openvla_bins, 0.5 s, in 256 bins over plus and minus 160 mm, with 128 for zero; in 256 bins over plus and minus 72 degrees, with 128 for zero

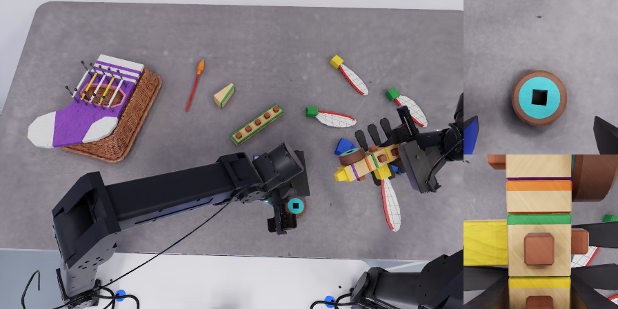R 324 -5 722, -38 9 92, -41 -91 -8, 31. L 126 103 777, 50 30 81, 8 92 -39, 78. Camera 824, 0 -39 -92

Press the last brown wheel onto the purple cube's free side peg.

128 128 128 128 128 128 45 128 128 128 128 128 128 227
